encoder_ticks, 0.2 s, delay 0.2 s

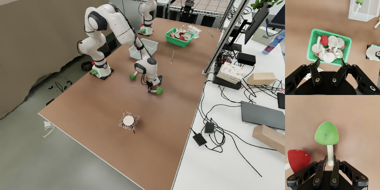R joints -5 30 4 -122 -1 150 -16, 566 -526 21, -2 2 -100, 28 -96 -2, 29. L joints -26 -1 26 -116 -5 108 89, 514 510 303, -9 -10 -99, -99 -5 10, 80. Camera 851 -1144 874, -31 51 -80, 87 48 -2
1996,2388,2092,659,2035,3756,1866,29,1749,2034,2345,727,1993,3273,3056,80

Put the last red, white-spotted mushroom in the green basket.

2006,2365,2080,663,2017,3742,1875,42,1749,2034,2345,727,1993,3273,3057,80
